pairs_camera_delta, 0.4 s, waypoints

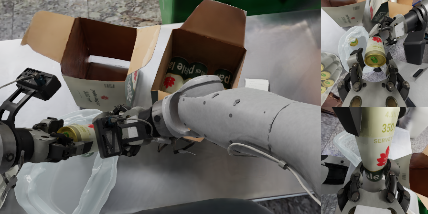R -125 65 681, -86 27 44, -24 -96 13, 60. L -164 63 599, 45 1 89, 86 24 -44, 61. Camera 912, 0 -35 -94

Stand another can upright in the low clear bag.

R: position x=+0 y=+0 z=-1 rotation rx=-0.1 ry=-0.1 rz=+0.1 grip=+17 | L: position x=+0 y=+0 z=+0 rotation rx=+0.0 ry=-0.1 rz=-0.4 grip=-29
